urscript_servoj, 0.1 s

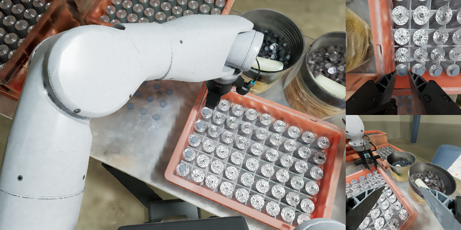R joints 13 57 -8 -127 55 30 49, 251 -413 278, 78 28 -56, 35 -94 1, 78. L joints -19 -105 40 -68 -61 32 -53, 383 -128 115, 0 0 -100, -89 46 0, 25. Camera 102 7 793, 33 -2 -95, -8 -100 0
servoj([0.2352, 1.0009, -0.1412, -2.2147, 0.9564, 0.5320, 0.8621]) # right
rq_move(0) # right
servoj([-0.3274, -1.8387, 0.6995, -1.1886, -1.0604, 0.5534, -0.9299]) # left
rq_move(174) # left

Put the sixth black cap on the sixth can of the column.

servoj([-0.4060, -1.8179, 0.6671, -1.2128, -1.0706, 0.5597, -0.9849]) # left
rq_move(173) # left
